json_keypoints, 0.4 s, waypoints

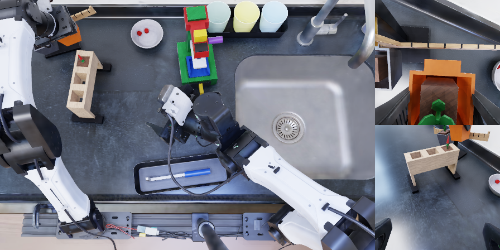R 279 66 171, 43 77 -47, 87 -49 0, 94. L 504 329 150, 43 -6 -90, 30 -93 20, 54. Camera 60 0 885, 24 0 -97, 1 -100 0
{"right": {"points": [227.6, -26.5, 227.6, 229.5, 93.6, 171.0, 328.7, 38.0, 170.5]}, "left": {"points": [452.7, 335.8, 258.4, 514.8, 294.5, 157.5, 492.7, 363.4, 142.7]}}

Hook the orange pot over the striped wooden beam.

{"right": {"points": [228.5, -26.2, 229.0, 229.7, 93.9, 172.1, 329.4, 38.4, 171.5]}, "left": {"points": [466.6, 329.7, 249.8, 527.0, 314.5, 146.0, 516.7, 345.0, 140.6]}}
